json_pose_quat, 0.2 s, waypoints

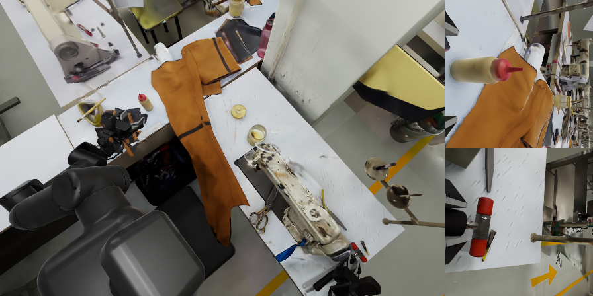R 510 -476 71, 81 8 -58, 10 -99 -1, 33. L 142 591 89, 80 46 -38, 50 -87 0, 86. Camera 213 -2 1038, 16 22 -96, 80 -60 0
{"right": {"position": [0.510, -0.476, 0.071], "rotation": [0.025, -0.887, -0.043, -0.460], "gripper": 0.033}, "left": {"position": [0.142, 0.591, 0.089], "rotation": [0.143, -0.802, -0.215, -0.539], "gripper": 0.086}}

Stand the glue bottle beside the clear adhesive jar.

{"right": {"position": [0.494, -0.477, 0.073], "gripper": 0.000}, "left": {"position": [0.149, 0.598, 0.085], "gripper": 0.080}}
